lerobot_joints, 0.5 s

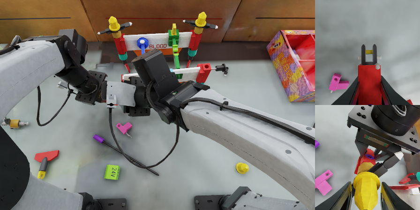R joints 37 91 56 -8 -21 -52, 307 104 137, 33 70 -64, 90 -4 43, 39. L joints 3 104 74 -57 12 -69, 343 179 76, 8 -21 -97, 94 -31 14, 24. Camera 80 6 553, 43 -1 -90, -3 -100 0
{"right_j1.pos": 36.5, "right_j2.pos": 90.8, "right_j3.pos": 55.7, "right_j4.pos": -7.9, "right_j5.pos": -21.3, "right_j6.pos": -52.2, "right_grip.pos": 40, "left_j1.pos": 2.9, "left_j2.pos": 103.5, "left_j3.pos": 74.4, "left_j4.pos": -56.9, "left_j5.pos": 12.3, "left_j6.pos": -68.5, "left_grip.pos": 24}

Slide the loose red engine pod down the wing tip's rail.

{"right_j1.pos": 34.3, "right_j2.pos": 84.2, "right_j3.pos": 54.5, "right_j4.pos": -13.8, "right_j5.pos": -22.7, "right_j6.pos": -53.9, "right_grip.pos": 42, "left_j1.pos": 2.9, "left_j2.pos": 103.5, "left_j3.pos": 74.4, "left_j4.pos": -57.0, "left_j5.pos": 12.3, "left_j6.pos": -68.5, "left_grip.pos": 0}
